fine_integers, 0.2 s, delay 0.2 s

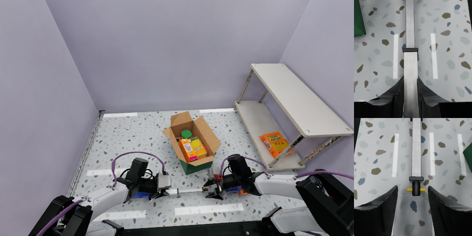R 170 -81 38, -3 90 -43, 100 2 -2, 46. L 172 99 45, 0 -85 -52, -100 -1 0, 19. Camera -89 68 812, 68 -4 -73, -6 -100 0
16982,-8072,3822,-15138,-15240,-9363,4634,17161,9950,4485,16066,-15939,8986,1947

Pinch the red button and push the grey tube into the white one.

17485,-7974,3909,-15252,-15158,-9501,4572,17157,9953,4479,16071,-15922,8984,0
